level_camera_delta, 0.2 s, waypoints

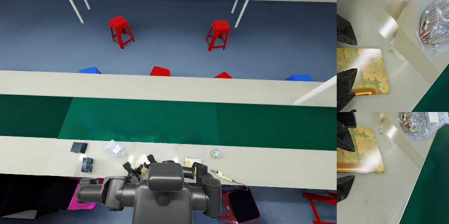R -194 1425 165, -47 79 39, 80 20 56, 46. L -276 1425 113, -6 91 42, 80 -21 56, 45. Camera 1469, 0 90 43, 100 0 0

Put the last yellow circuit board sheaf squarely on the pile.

R506522502500500500487 L497520496500500500488
